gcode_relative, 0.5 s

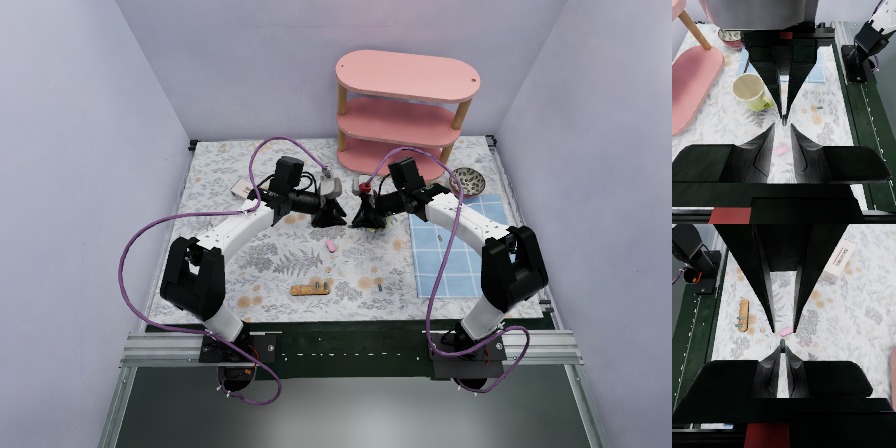R 299 -14 156, -2 89 -46, 100 0 -3, 6. L 302 18 180, 1 -94 -35, -100 -1 2, 24. Camera -177 29 949, 51 1 -86, 0 -100 -1

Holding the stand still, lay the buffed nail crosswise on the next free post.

T1 G91 G1 X0.0 Y0.0 Z0.0 A0.0 B0.0 C0.0 S2.4
T2 G91 G1 X-0.5 Y-3.8 Z-12.6 A-0.1 B-0.1 C0.1 S23.8
